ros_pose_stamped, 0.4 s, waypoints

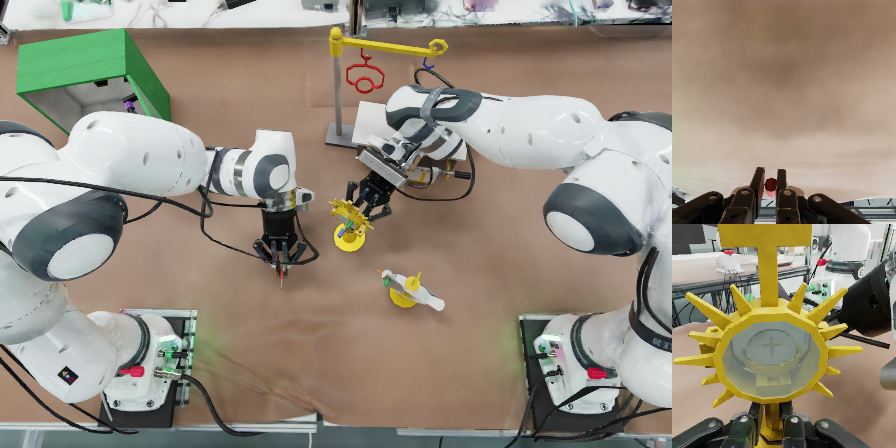R 282 11 112, -71 59 -37, 64 77 0, 17. L 168 184 67, -72 2 -69, -3 -100 0, 11. Camera -38 26 1051, 32 2 -95, 0 -100 -2
right_pose: {position: {x: 0.2816, y: 0.0112, z: 0.1124}, orientation: {x: -0.282, y: -0.778, z: -0.189, w: 0.528}}
right_gripper: {position: 0.0166}
left_pose: {position: {x: 0.1683, y: 0.1837, z: 0.0671}, orientation: {x: -0.919, y: 0.015, z: 0.395, w: 0.005}}
left_gripper: {position: 0.0111}

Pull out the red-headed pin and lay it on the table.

right_pose: {position: {x: 0.2822, y: 0.0110, z: 0.1125}, orientation: {x: -0.283, y: -0.778, z: -0.187, w: 0.528}}
right_gripper: {position: 0.0001}
left_pose: {position: {x: 0.1719, y: 0.1866, z: 0.0416}, orientation: {x: -0.922, y: 0.006, z: 0.388, w: 0.004}}
left_gripper: {position: 0.0001}
